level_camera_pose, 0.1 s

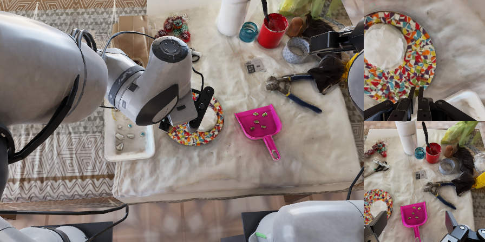R 320 463 373, -5 87 48, 100 1 7, 88. L -8 775 348, 1 100 2, -41 2 -91, 9. Camera 863, 2 91 41, 100 -2 0
R580616343495587548600501507088 L498694337501600502459502409009

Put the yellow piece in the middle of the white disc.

L509696342499600499459499409000
